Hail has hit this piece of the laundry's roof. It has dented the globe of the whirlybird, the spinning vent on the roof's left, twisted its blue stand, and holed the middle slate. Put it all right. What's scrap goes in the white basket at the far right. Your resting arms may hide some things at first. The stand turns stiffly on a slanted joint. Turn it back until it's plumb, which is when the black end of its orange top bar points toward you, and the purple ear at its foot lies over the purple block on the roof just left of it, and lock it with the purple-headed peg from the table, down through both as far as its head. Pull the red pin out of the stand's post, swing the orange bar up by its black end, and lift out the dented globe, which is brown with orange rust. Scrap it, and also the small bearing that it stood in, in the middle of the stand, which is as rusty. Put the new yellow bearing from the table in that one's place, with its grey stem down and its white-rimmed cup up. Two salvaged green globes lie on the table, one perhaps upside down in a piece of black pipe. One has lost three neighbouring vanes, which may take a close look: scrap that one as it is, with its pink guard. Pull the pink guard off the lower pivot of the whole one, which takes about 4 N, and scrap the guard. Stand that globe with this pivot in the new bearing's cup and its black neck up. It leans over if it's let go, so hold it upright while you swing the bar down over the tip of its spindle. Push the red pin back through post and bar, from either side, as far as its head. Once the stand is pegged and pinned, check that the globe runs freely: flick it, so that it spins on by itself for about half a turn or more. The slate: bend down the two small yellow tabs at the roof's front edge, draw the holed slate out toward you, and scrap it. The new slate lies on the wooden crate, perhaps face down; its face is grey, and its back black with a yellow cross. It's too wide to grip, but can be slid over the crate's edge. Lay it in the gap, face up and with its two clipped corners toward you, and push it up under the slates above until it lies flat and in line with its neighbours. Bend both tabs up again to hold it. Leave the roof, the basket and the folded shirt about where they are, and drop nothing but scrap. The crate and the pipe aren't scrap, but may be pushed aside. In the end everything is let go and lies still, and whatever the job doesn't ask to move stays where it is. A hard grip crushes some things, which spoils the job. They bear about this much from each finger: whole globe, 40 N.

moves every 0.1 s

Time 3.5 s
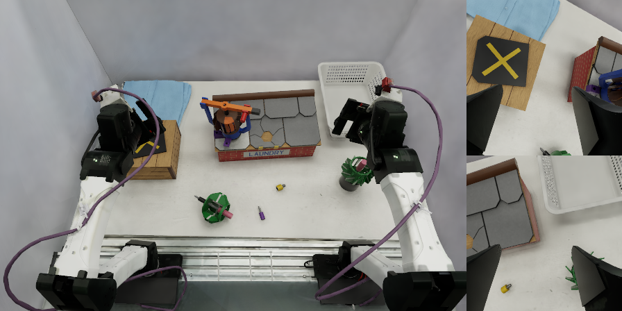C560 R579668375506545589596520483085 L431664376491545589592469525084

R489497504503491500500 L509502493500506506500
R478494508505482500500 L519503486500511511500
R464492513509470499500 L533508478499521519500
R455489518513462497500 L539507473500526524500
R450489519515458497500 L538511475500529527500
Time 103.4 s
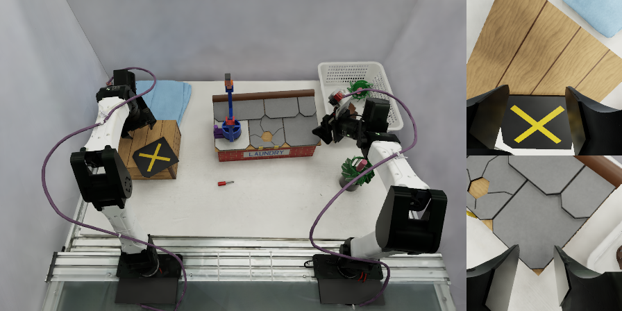C560 R562692391436540565571500570042 L411703398477591536584500555069

R565495446497510496500
R560496440496511497500
R552498433496512499500
R545499428496513500500
R532501429496513501500
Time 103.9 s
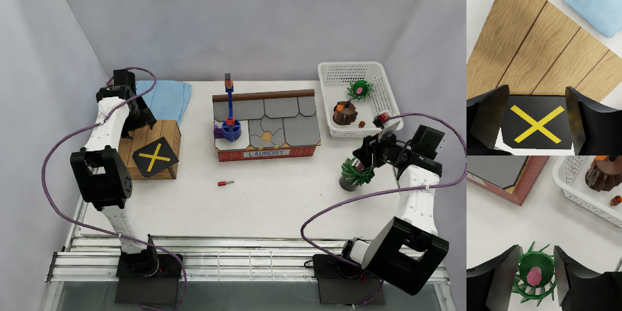C560 R592693370458548576587500549042 L411703398477591536584500555069

R523501434497514502500
R508504453499510503500
R499507469500507504500
R492504486502501503500
R492499495503499503500
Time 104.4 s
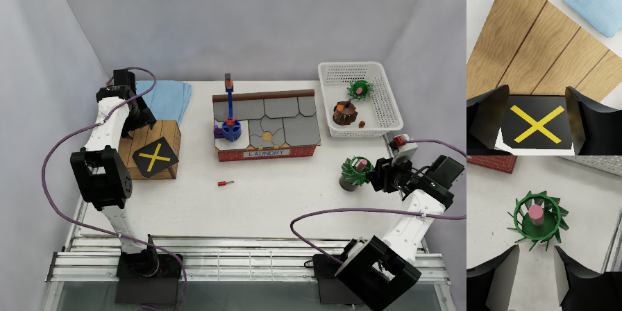C560 R599697351473553580595503530042 L411703398477591536584500555069

R495493499504498502500
R496491501505498501500
R495491501505497501500
R494491501505497501500
R495492501504497501500
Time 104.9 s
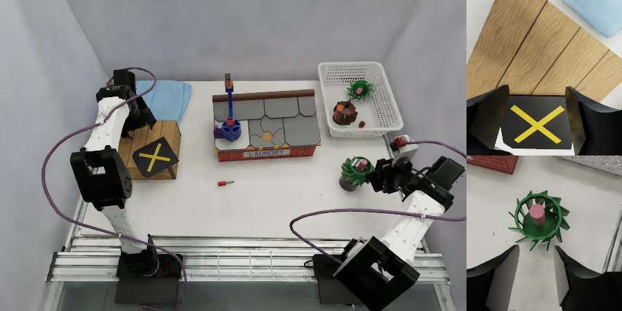C560 R599696351472552581595503531042 L411703398477591536584500555069

R496494501503498501500
R497496501
R499498501
hold
hold
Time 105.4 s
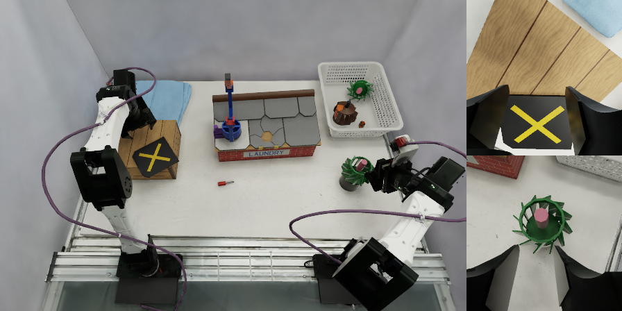C560 R598695351470550582595504532042 L411703398477591536584500555069

hold
R501504514501502497500 L514497491499498491500
R501508528503503495500 L529494483499495483500
R499514534503503495500 L550486469497492471500
R499516535502504496500 L566477457497490463500
R504513529501505497500 L575469450496488459500
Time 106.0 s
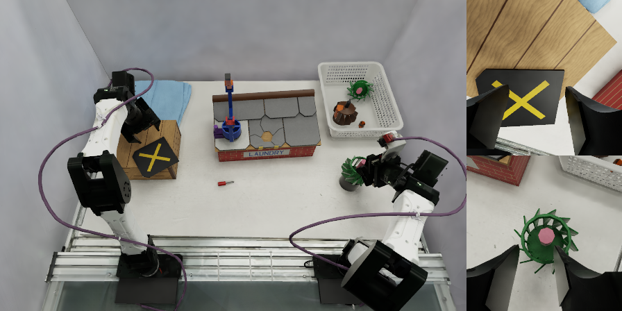C560 R594699358468549581593501536042 L422699391495594534577482561069

R504512523500504497500 L581467448495488457500
R506507516500504497500 L582466450493487456482
R507505511500504498500 L581467451492487455482
R507504507500504498500 L579465452491487454487
R507504506500504498500 L577461453491487454500
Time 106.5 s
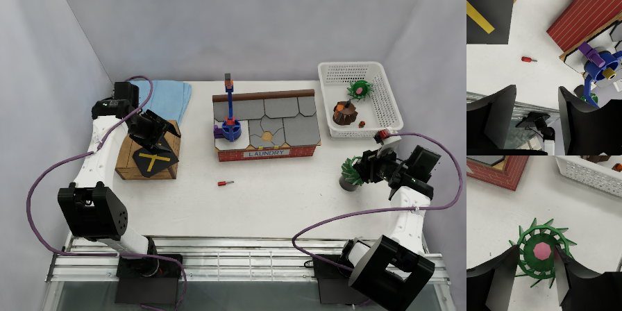C560 R594701362469549581594501535042 L448686373534588532552454572052

R506504505500504498500 L574456454491488455500
R506505505500504498500 L570453456492488455500
R505504504499503499467 L562457462493491459500
R503502503500502499467 L554463467494493463500
R502501502500501499477 L543476479495497473500
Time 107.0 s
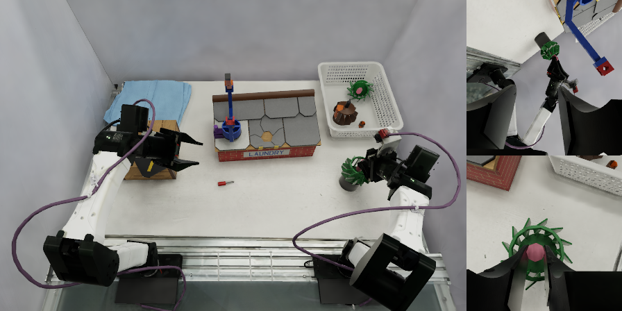C560 R595702363472550582595500532019 L470673355564569534520442579052

R500500500500500500491 L535489487496499480500
R500500500500500500491 L523496497497500487500
R500500500500500500491 L514499501498500492500
L507496503499500494500
L505496502499501495500
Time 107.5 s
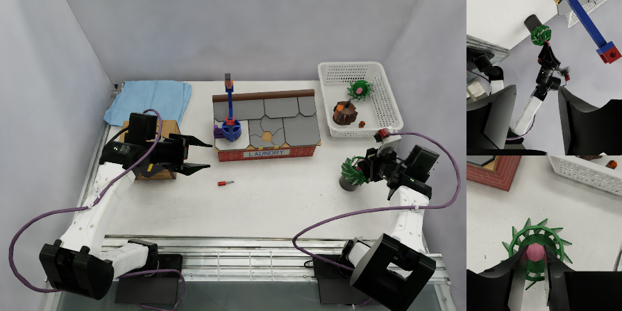C560 R595702363472550582595500532019 L477672353571563533513442581052

R499488498499500501490 L504498500499502496500
R497475495497500502490 L504498499499502496500
R497454497498501502490 L504499499499502497500
R497435499500501503490 L503501499
R485427503507502506490 L502502499
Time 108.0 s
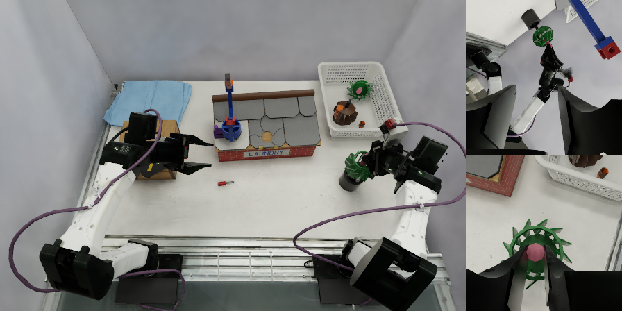C560 R596690364474550583595500530019 L478670353573560532512442580052

R471428504512503510490 L501502500
R448443499518505515490 L500502501
R436448497524508517490 L500502501
R433455492532513519490 L500502501
R437460490535518521490
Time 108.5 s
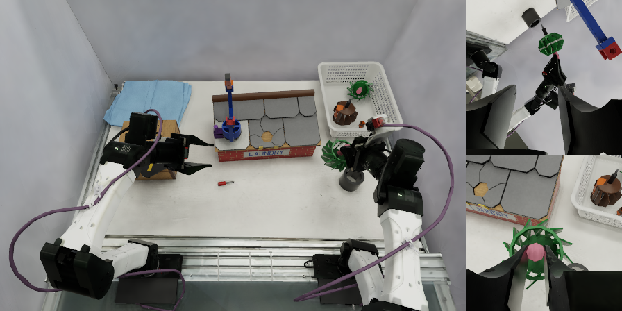C560 R575677362468531590595506531019 L478671353573560532512442581052

R440457491535521526490
R442449493535522531490
R442441494530520536490
R440442493524518540490
R434446487518512543490
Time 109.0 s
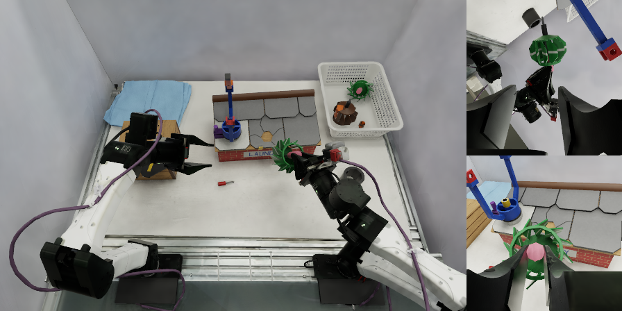C560 R533671353462494592590519538018 L478671353573560532512443581052

R436448484512508545490
R450455483508505543490
R456459480505501541490
R468458481505499536490
R474463485504498529490
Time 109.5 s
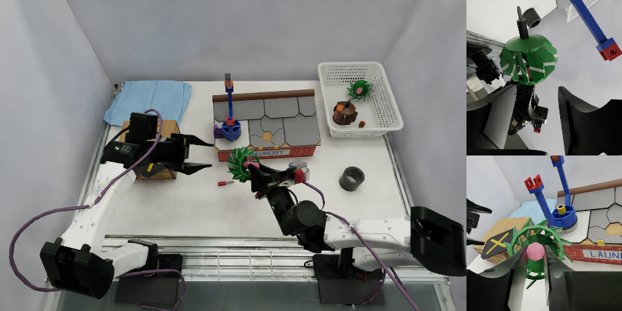C560 R507671345464480591581541541018 L478671353573560532512443581052

R488464493503500523490
R497465498503501518490
R502468500502501514490
R501472501502500511490
R499476500502500509490
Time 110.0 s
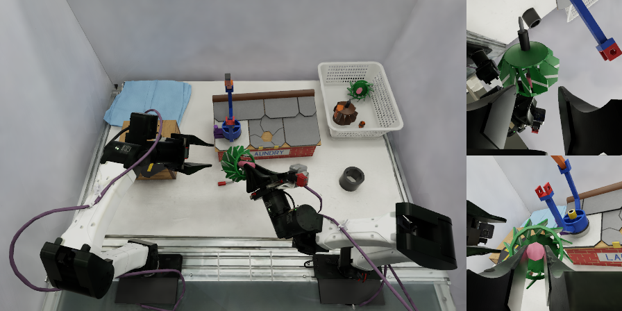C560 R505668344467475591577549541018 L478671353573560532512443581052

R499477500502500508490
R499479500502500507490
R500488500501499504490
R500496500
hold
